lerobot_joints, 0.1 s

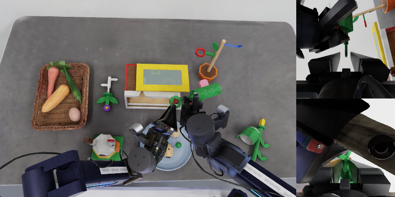R joints 45 61 46 -12 33 106, 306 -127 230, 90 15 -42, 42 7 91, 13. L joints -70 107 47 76 -44 -59, 276 -86 229, 90 -41 16, 27 23 -93, 22. Camera 11 10 865, 43 -3 -90, 0 -100 4
{"right_j1.pos": 45.1, "right_j2.pos": 61.4, "right_j3.pos": 46.0, "right_j4.pos": -12.4, "right_j5.pos": 32.9, "right_j6.pos": 105.9, "right_grip.pos": 15, "left_j1.pos": -69.6, "left_j2.pos": 106.8, "left_j3.pos": 46.7, "left_j4.pos": 76.2, "left_j5.pos": -43.7, "left_j6.pos": -58.8, "left_grip.pos": 26}

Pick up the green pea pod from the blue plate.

{"right_j1.pos": 45.1, "right_j2.pos": 61.4, "right_j3.pos": 46.0, "right_j4.pos": -12.4, "right_j5.pos": 32.9, "right_j6.pos": 105.9, "right_grip.pos": 0, "left_j1.pos": -68.6, "left_j2.pos": 107.4, "left_j3.pos": 48.0, "left_j4.pos": 75.7, "left_j5.pos": -41.9, "left_j6.pos": -60.1, "left_grip.pos": 26}
